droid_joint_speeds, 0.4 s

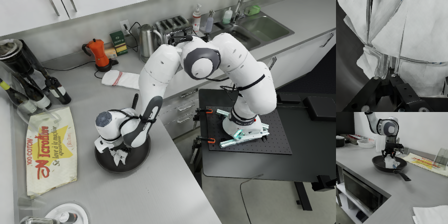R joints -5 48 21 -100 -24 142 -55, 626 176 277, -2 2 -100, -100 9 3, 45. Camera 359 527 1218, 3 -56 -83, -100 -5 0

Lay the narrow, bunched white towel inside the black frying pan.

[0.03, 0.04, -0.03, 0.02, 0.00, 0.03, 0.02, 0.94]
